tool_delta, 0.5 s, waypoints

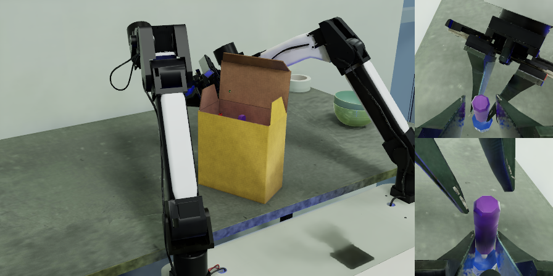R -78 438 1321, -90 42 -6, -20 -31 93, 17. L -78 382 1298, 41 59 70, 66 34 -67, 28. Camera 592, 0 38 92, 100 0 0

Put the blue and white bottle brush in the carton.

R500500500500500500483 L494499510499498500499
